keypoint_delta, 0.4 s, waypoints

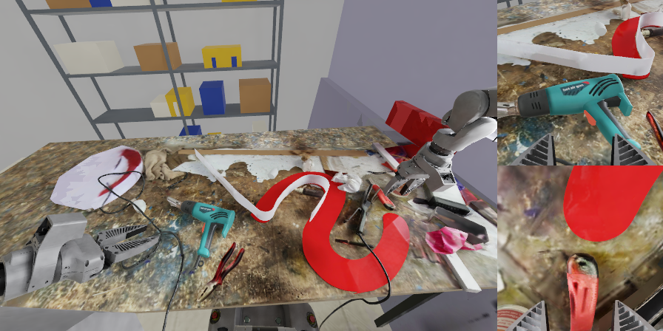R 568 553 510, 1 98 21, -100 1 1, 57. L -292 446 275, 48 58 66, 81 0 -59, 50. Base. Camera 629, -2 62 79, 100 3 0

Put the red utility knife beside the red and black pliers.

R503527492496501499505500500 L500500500503500497496500503
